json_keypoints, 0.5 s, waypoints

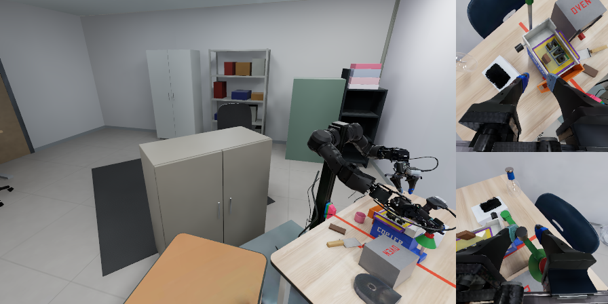R 499 -40 240, 48 73 -49, 83 -55 -1, 30. L 333 137 239, 47 -44 -77, -69 -73 0, 33. Camera 590 -1112 843, -76 52 -39, 56 83 0
{"right": {"points": [441.4, -127.2, 298.4, 477.9, -25.8, 240.0, 520.0, -53.7, 239.6]}, "left": {"points": [276.5, 190.2, 331.0, 314.6, 117.9, 239.2, 351.1, 156.7, 239.2]}}

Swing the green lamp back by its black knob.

{"right": {"points": [441.0, -129.4, 296.8, 478.9, -27.8, 239.5, 520.4, -56.3, 238.6]}, "left": {"points": [276.1, 189.6, 331.3, 314.0, 117.0, 239.6, 351.1, 156.3, 239.6]}}
